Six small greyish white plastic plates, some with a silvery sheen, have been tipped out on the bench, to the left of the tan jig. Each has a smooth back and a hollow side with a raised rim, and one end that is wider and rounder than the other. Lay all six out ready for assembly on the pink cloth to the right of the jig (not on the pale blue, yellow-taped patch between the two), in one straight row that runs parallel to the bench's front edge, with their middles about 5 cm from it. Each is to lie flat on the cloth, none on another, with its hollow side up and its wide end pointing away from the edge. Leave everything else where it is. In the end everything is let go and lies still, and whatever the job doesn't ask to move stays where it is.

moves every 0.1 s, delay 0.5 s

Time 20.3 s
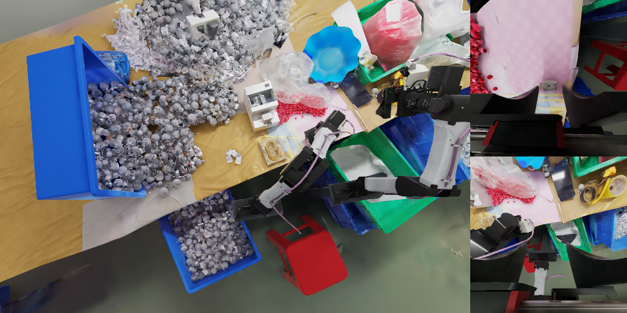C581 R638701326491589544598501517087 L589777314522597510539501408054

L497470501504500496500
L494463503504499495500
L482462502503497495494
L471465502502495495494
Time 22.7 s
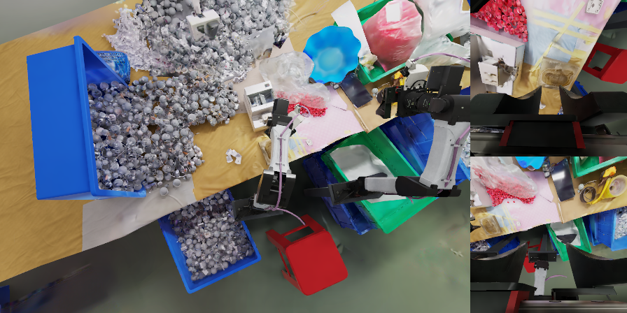C581 R638701326491589544598501517087 L539757311529595509564488424037

L472495496502499497500
L472496500502500497500
L468497499501499496500
L459499499500497496500
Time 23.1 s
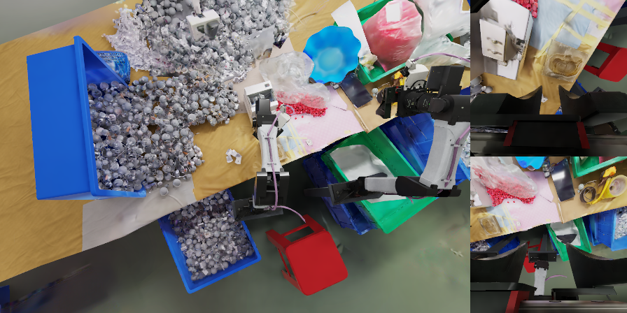C581 R638701326491589544598501517087 L525757308531595507569483430037

L470500499501499497500
L471501500502499497500
L468501499501499497500
L460503498500497496500
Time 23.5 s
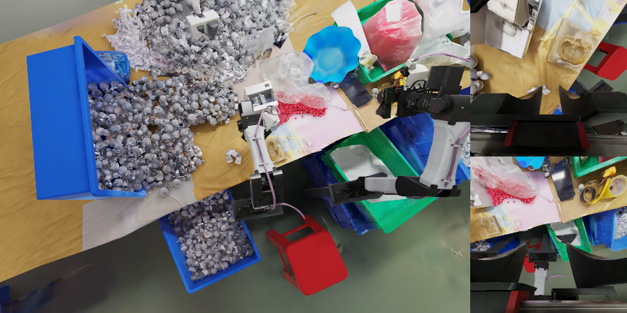C581 R638701326491589544598501517087 L513756307532594507572480434037

L470503498501498497500
L477508498501499497500
L481511498501500498500
L481513498501499497500
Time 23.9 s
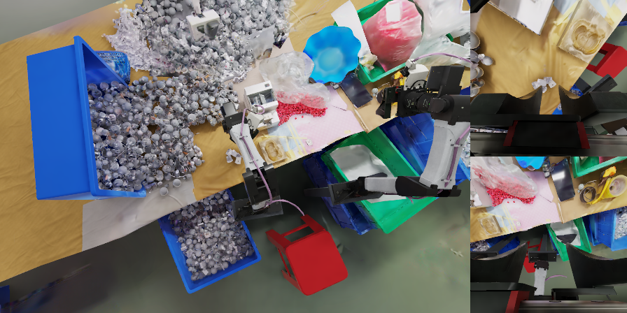C581 R638701326491589544598501517087 L504756306534594507575478438037

L483512498
L486508500502500499500
L493508501
L497508502503501500500
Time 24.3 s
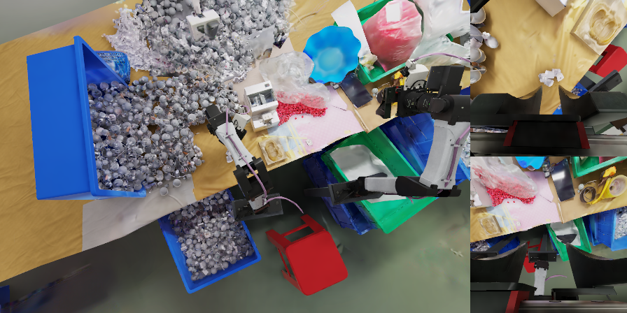C581 R638701326491589544598501517087 L493760305536593506577474442037

L499509500
L502511497
L503514494
L504515493
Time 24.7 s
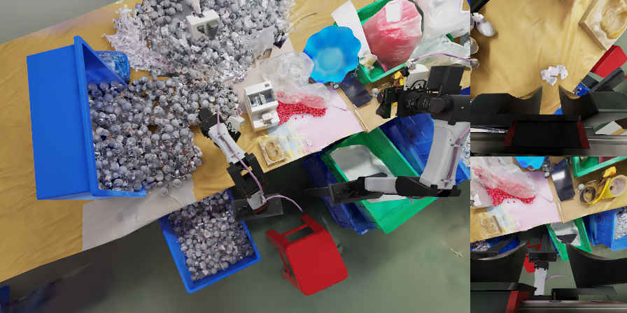C581 R638701326491589544598501517087 L489763304536593506578473443037

L505513493499500497500
L504509493
L504507494
L504506494
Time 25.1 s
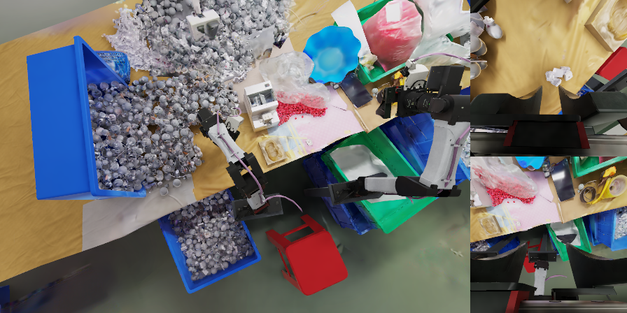C581 R638701326491589544598501517087 L489765305535593508578475443037

L504506494
L504506494
L502504496
L501501498
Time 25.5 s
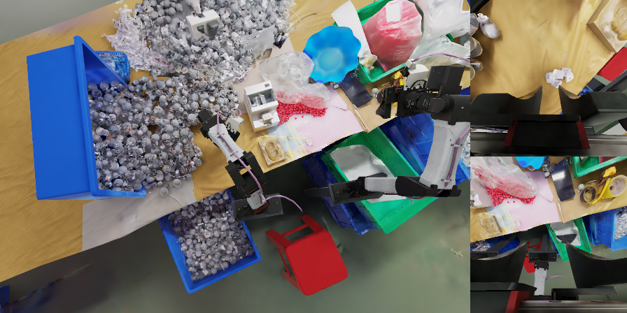C581 R638701326491589544598501517087 L489766305535593507578475443037

hold
hold
hold
hold
hold
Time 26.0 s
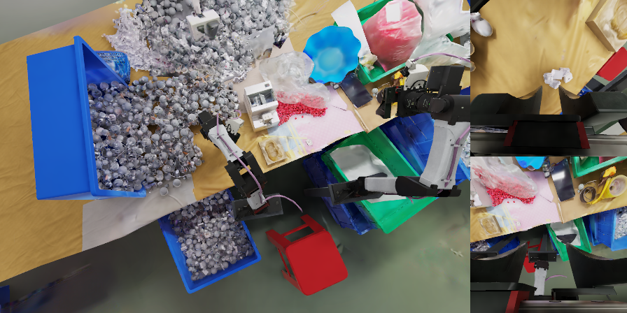C581 R638701326491589544598501517087 L490768303537593507578473443037

L499500500501500499500
L498501500502500498500
L498507500502500495500
L499512500502501493500
L500512500501501494500
L502512500499501495500
L503510500499501496500
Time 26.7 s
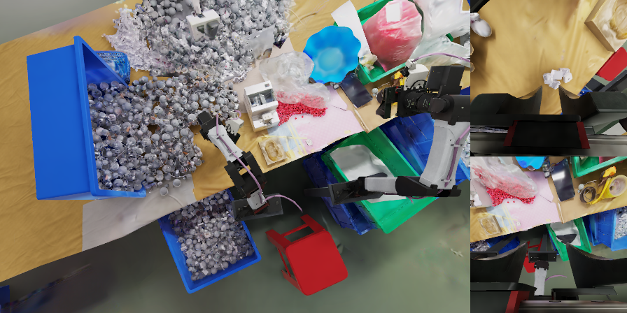C581 R638701326491589544598501517087 L489768303539592508577472443037

L503511500498501497500
L502511500498500498500
L502508500
L502508499497500498500
